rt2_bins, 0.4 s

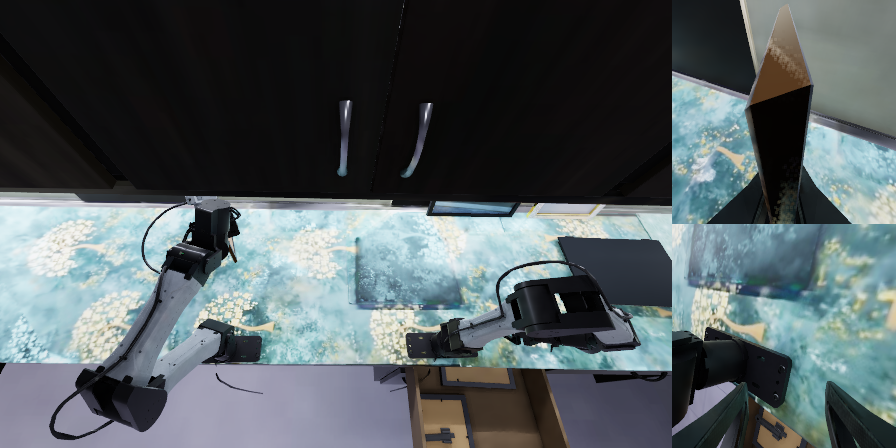R 31 -455 275, 29 60 -74, 21 -80 -56, 55. L 290 313 446, 81 31 -51, 35 -93 0, 11. Camera -158 13 1112, 53 -3 -85, -2 -100 2

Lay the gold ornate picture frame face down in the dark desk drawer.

0 191 163 136 135 100 152 111 117 76 142 113 117 43 255
